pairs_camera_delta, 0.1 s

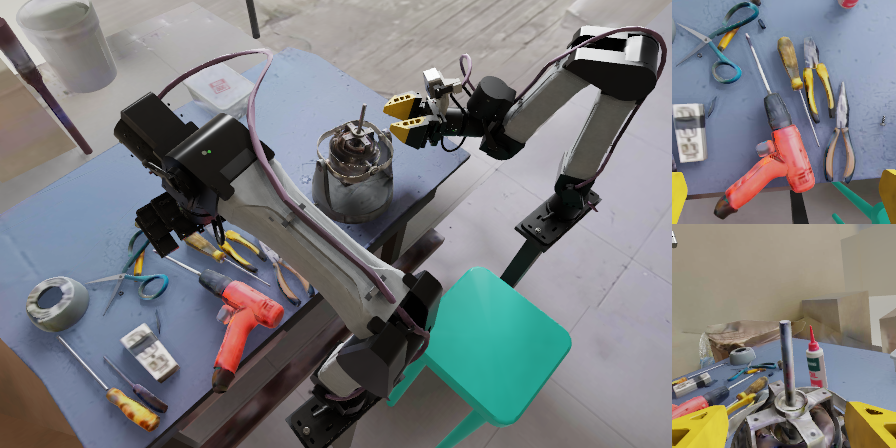R 110 -205 880, -98 -1 -21, -13 -75 65, 56. L -194 -13 643, -32 18 93, 76 -54 36, 94. Camera 840, 1 -54 -84

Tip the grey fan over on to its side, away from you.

R: position x=-1 y=-1 z=-5 rotation rx=+0.2 ry=-1.2 rz=+0.3 grip=-1
